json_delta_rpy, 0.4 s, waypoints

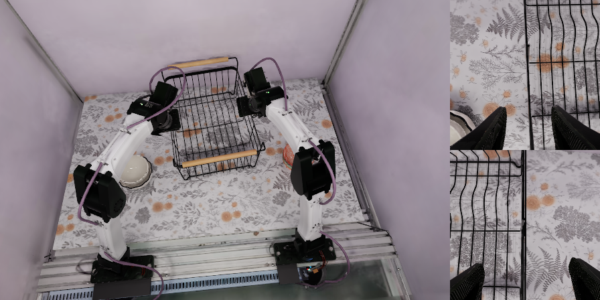R 498 -178 188, 55 7 -83, 13 -99 0, 70. L 448 128 191, 48 2 -88, 9 -100 3, 40. Camera -128 -38 1000, 48 -3 -87, -9 -100 -2

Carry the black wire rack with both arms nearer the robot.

{"right": {"position": {"x": 0.2, "y": -0.3, "z": 0.1}, "rotation": {"roll": -0.2, "pitch": 0.4, "yaw": -0.4}}, "left": {"position": {"x": 13.6, "y": -4.4, "z": 4.8}, "rotation": {"roll": 2.5, "pitch": -4.9, "yaw": 1.1}, "grip": 0.42}}
